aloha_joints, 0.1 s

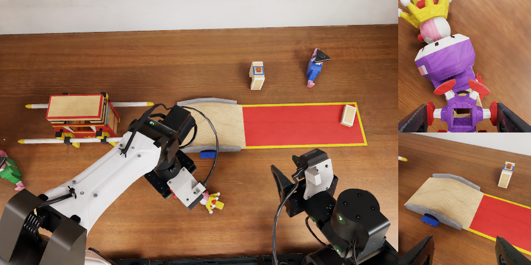R joints 23 19 25 -31 0 0, 211 -158 215, 83 35 -43, 39 -92 0, 51. L joints -33 95 62 -60 13 106, 207 77 83, -18 -16 -97, -68 73 0, 55. Camera 66 30 793, 36 -1 -93, -3 -100 0
[-0.569, 1.654, 1.078, -1.044, 0.220, 1.843, 0.58, 0.404, 0.328, 0.437, -0.546, 0.007, -0.001, 0.54]

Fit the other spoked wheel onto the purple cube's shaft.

[-0.561, 1.651, 1.070, -1.036, 0.219, 1.842, 0.15, 0.404, 0.328, 0.437, -0.546, 0.007, -0.001, 0.55]
